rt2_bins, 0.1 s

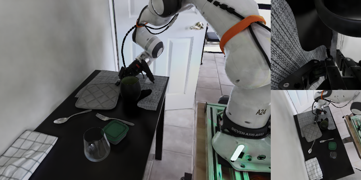R 544 -293 31, 52 73 -44, 26 35 90, 10. Camera 178 498 551, 27 -79 -54, -95 -29 -4

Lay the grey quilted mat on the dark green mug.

0 131 127 136 136 126 127 254
